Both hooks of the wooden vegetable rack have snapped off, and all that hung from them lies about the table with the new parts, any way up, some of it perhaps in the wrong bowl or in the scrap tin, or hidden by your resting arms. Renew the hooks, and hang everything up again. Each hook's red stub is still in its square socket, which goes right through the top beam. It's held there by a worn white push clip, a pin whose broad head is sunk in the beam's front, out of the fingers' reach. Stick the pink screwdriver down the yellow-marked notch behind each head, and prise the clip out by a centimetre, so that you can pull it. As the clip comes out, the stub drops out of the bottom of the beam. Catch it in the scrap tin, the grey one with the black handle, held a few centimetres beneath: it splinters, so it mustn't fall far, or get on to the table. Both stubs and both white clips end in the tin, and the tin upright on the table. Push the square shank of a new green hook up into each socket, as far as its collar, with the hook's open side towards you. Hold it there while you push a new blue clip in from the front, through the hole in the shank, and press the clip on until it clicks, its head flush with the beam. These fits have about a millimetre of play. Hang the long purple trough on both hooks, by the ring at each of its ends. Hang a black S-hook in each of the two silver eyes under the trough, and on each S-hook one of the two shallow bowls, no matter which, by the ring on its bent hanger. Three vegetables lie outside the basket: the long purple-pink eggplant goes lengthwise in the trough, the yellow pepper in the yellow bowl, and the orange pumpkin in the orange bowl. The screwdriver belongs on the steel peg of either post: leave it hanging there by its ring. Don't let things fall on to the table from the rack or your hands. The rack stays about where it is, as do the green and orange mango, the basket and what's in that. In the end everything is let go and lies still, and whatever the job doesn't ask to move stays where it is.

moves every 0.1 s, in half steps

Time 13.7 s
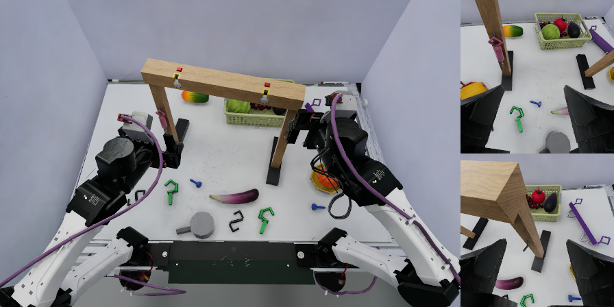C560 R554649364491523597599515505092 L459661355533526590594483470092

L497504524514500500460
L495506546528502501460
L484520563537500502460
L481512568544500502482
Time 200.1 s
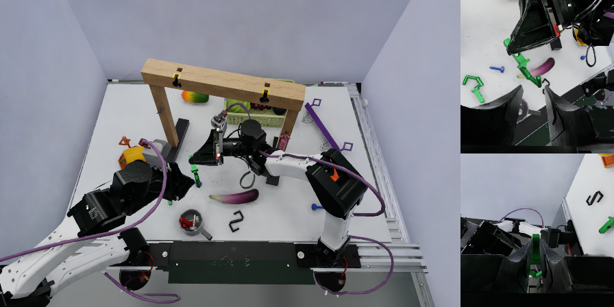C560 R472684354400503500503599514012 L473676334558543569581460457034

R495464535513512513490
R495464535513512513490
R496464533513512513490
R496466533513512513490
R496466533513512513490
R496466533513512513490
R496464533515512514490
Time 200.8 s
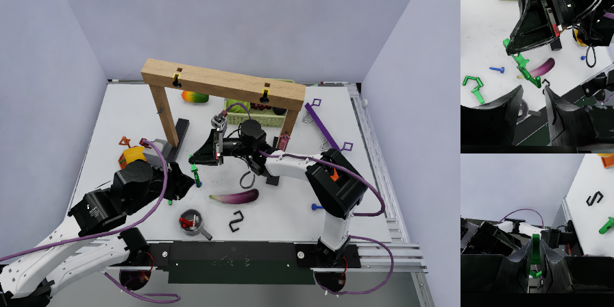C560 R472683354400502501502599514012 L474676334558543569581460457034

R496464533515512514490
R498466529514510511490
R497472527512508510490
R498474525511508509490
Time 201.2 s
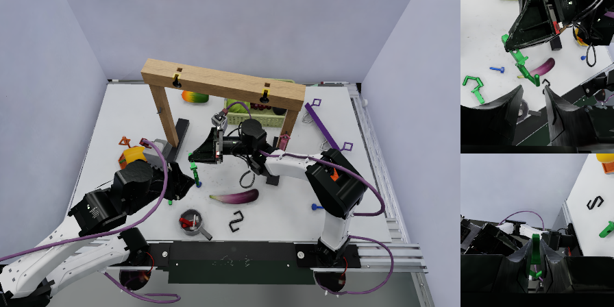C560 R471682355400501502501599516012 L474676334558544569581460457034

R497476524511508509490
R498476522511508509490
R498476522511508509490
R498476522511506509490
R498476522511506509490
R498476522511506509490
R499476521511506509490
R499476521511506509490
R500480519509506508490
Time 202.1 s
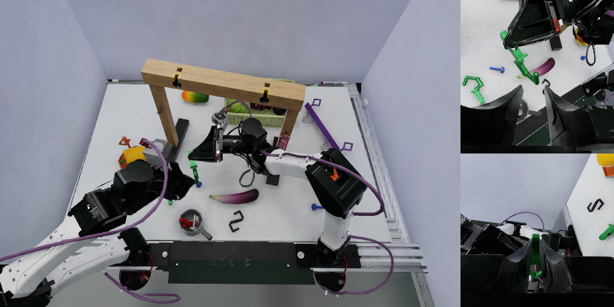C560 R471681356400500503500599517012 L474676334558544569581460457034

R499482516507506507490
R498484515507506507490
R498486515507506507490
R499486513506506506490
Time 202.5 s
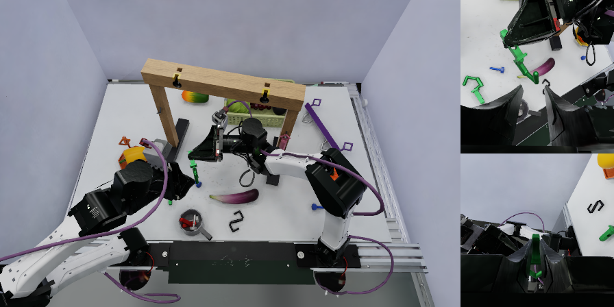C560 R471681357400499503500598518012 L474676334558544569581460457034

R499486513506504506490
R499486513507504504490
R499486513507504504490
R499486513507504504490
R500486512506504506490
R500488512504504505490
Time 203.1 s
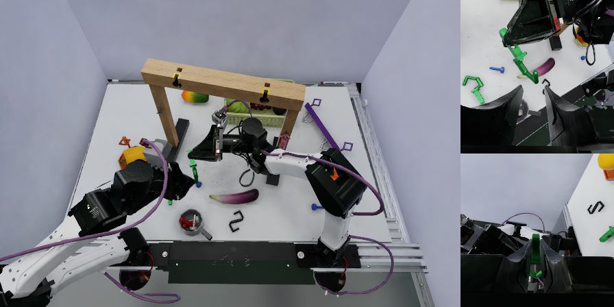C560 R471680357400499504499598518012 L474676334558544569581460457034

R500490512504504505490
R498490511505504503490
R498490511505504503490
R499490509505504503490
R499492509505504503490
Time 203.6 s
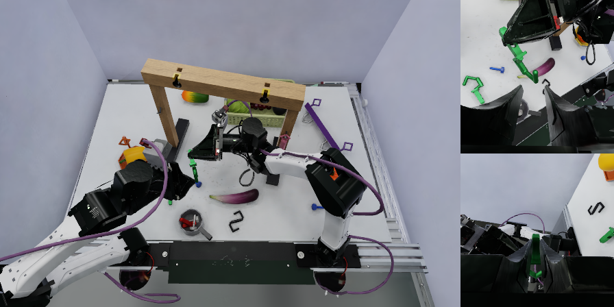C560 R471680357400498504499598518012 L474676334558544569581460457034

R499492509505504503490
R499492509505504503490
R499492509503504502490
R499492509505504503490
R499492509505504503490
R499492509503504502490
R499492509503504502490
R500492507
R500492507
R499492509
R500492507
R500492507
R500492507
R500492507
R500492507
R500492507
R501492506
R500492504
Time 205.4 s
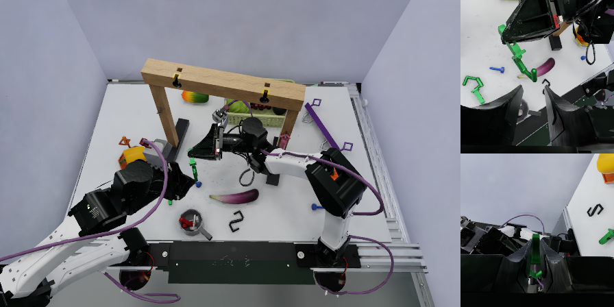C560 R471680358400498505499598519012 L474676334558544569581460457034

R501494503
R499494502
R500494500
R500494500
R500494500 L510504506499500497500
R500494500 L519506512499500494500
R500494500 L522506514497498493500
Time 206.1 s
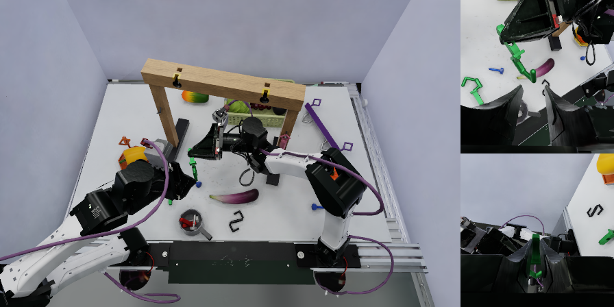C560 R471680358400498506499598519012 L475677335558543569581460457034

R500494500 L520508517497498493500
R500496500 L517504518
R500496500 L514502516
L513504513498500496500
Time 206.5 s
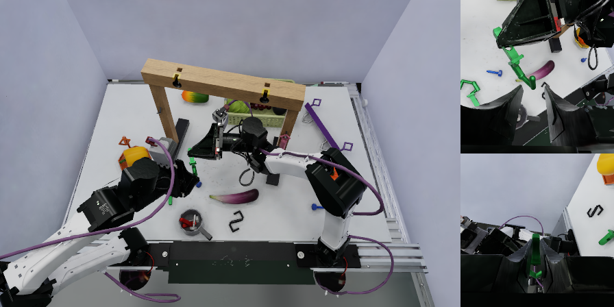C560 R471680358400498506499598519012 L477678337558543569581459457034

L513506513
L511510512498498499500
L509508508
L505502503
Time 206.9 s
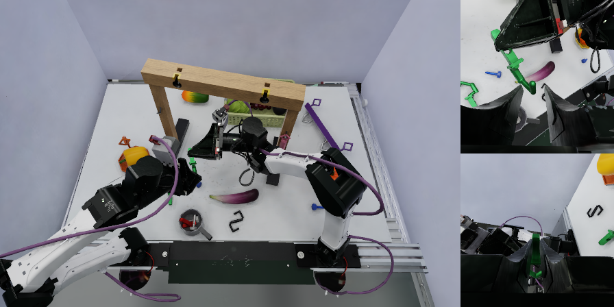C560 R471680358400498506499598519012 L478680339558544568581459458034

L502498504
L501496503
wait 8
L500498504
L497498508
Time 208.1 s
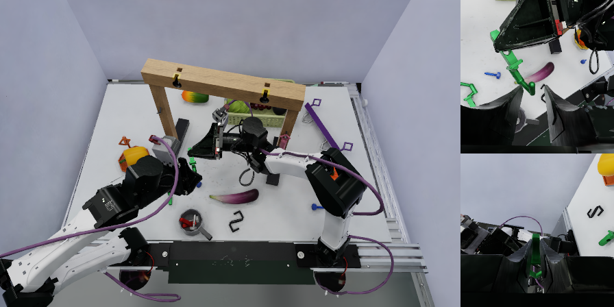C560 R471679358400497506499598520012 L478680339558543569581458458034

L499498506
L500498504
hold
L502496501
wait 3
L501496498
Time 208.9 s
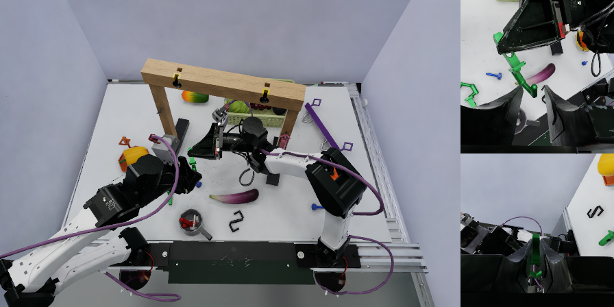C560 R471679358400497506499598520012 L478680340557544569581458459034

L501496498
L501496498
L501496498
L501496498
hold
hold
hold
L500496500
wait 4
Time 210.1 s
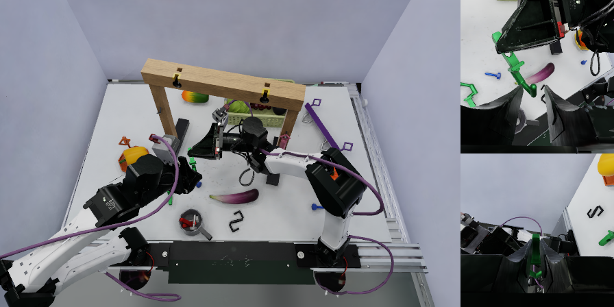C560 R471679358400497506499598520012 L478680340558544569581458459034

hold
L500496500502502501466
L500496500502502501466
L500496500502502501479
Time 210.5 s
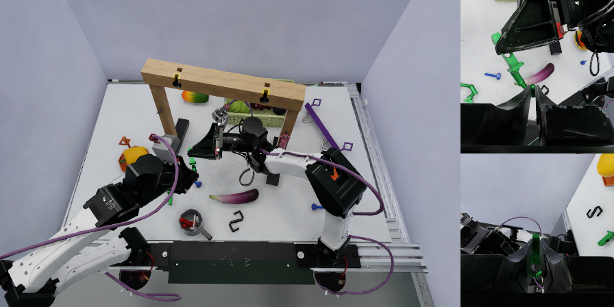C560 R471680358400498506499598521012 L478680340558543569580458458009

L498498499502500501493
L498498499502500501493
L498498499502500501493
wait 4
R500498500499500502514
R500498500499500502513
R500498500499498502512
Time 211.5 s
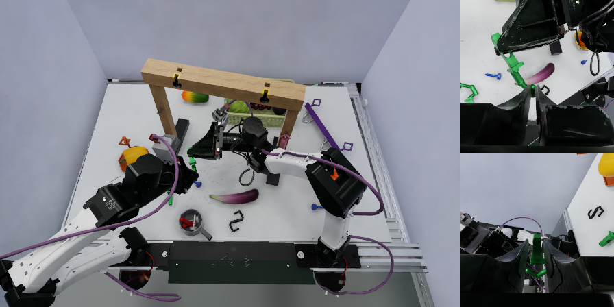C560 R471679358400497506498598520023 L478680340558543569581458458009

hold
R500504500
R500508500
R521512492
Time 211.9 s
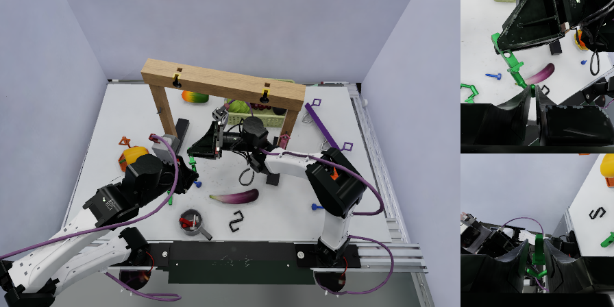C560 R471678358400496506497598520024 L478679340558543569581458458009

R536512487502498497500
R547514482502496497500
R539512479502496497500
R532508480504494498500
